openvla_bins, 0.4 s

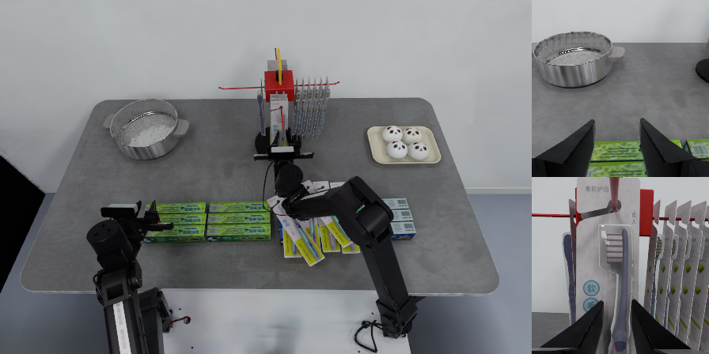R 50 -129 962, -2 -91 41, 100 -3 -1, 21. L -303 71 816, 2 -58 81, 100 0 -3, 33. Camera 918, -2 -56 -83

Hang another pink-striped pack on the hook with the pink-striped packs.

128 128 128 128 128 128 93 128 128 128 128 128 128 94
